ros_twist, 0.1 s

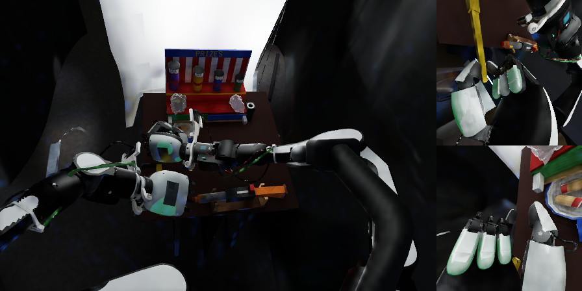R 490 143 62, 50 5 -86, 7 -100 -2, 30, tips 45 100 69, 47 46 73, 21 76 6, 35 73 -11, 48 72 -25. L 239 166 112, -15 9 -99, -8 -99 -8, 9, tips 31 -88 70, 31 -52 72, 20 -73 13, 36 -71 1, 49 -73 -16. Camera -34 159 800, 52 -20 -83, -16 -98 13

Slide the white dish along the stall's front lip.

right_twist: {linear: {x: -0.068, y: -0.088, z: -0.011}, angular: {x: -0.10, y: 0.32, z: 0.10}}
right_gripper: {position: 0.035}
right_thumb: {thumb_x: 0.000, thumb_y: 0.000, thumb_z: 0.000}
right_index: {index_x: 0.000, index_y: 0.000, index_z: 0.000}
right_middle: {middle_x: 0.000, middle_y: 0.000, middle_z: 0.000}
right_ring: {ring_x: 0.000, ring_y: 0.000, ring_z: 0.000}
right_little: {little_x: 0.000, little_y: 0.000, little_z: 0.000}
left_twist: {linear: {x: 0.000, y: 0.000, z: 0.000}, angular: {x: 0.00, y: 0.00, z: 0.00}}
left_gripper: {position: 0.000}
left_thumb: {thumb_x: 0.000, thumb_y: 0.000, thumb_z: 0.000}
left_index: {index_x: 0.000, index_y: 0.000, index_z: 0.000}
left_middle: {middle_x: 0.000, middle_y: 0.000, middle_z: 0.000}
left_ring: {ring_x: 0.000, ring_y: 0.000, ring_z: 0.000}
left_little: {little_x: 0.000, little_y: 0.000, little_z: 0.000}
